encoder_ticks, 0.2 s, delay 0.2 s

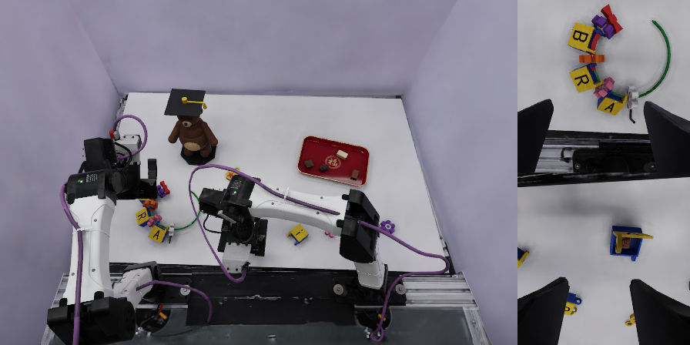R joints 71 113 102 -82 -9 -102, 125 44 123, -16 0 -99, 11 99 -1, 56. L joints 11 58 62 -59 6 9, 227 335 198, 57 0 -82, 0 -100 0, 87. Camera -172 12 949, 52 0 -86, -1 -100 0
2857,3335,3209,1118,1945,882,56,2173,2713,2755,1373,2121,2145,87

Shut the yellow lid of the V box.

2964,3410,3220,1206,2105,1029,57,2173,2713,2755,1373,2121,2145,87
